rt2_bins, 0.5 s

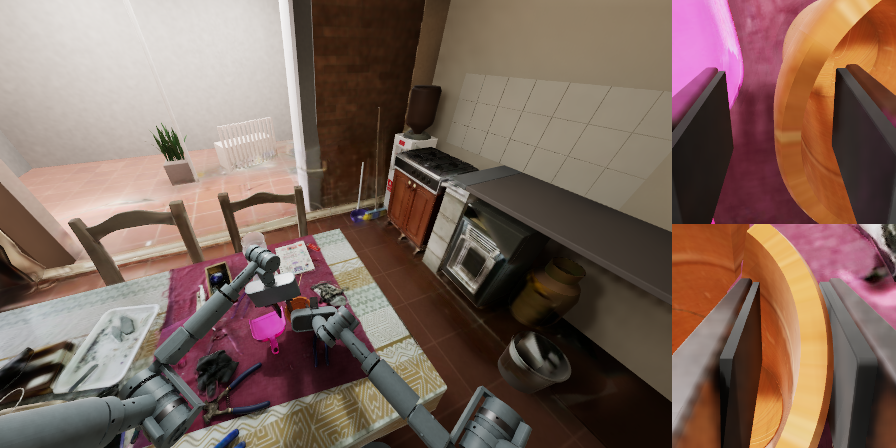R 570 101 84, 70 25 -67, 21 -97 -14, 18. L 544 188 100, 3 -15 -99, 21 -96 16, 34. Base. Camera 70 1 862, 80 1 -60, 1 -100 0

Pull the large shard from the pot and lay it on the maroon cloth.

0 128 129 128 128 128 128 255 127 128 124 128 129 128 161 128 128 128
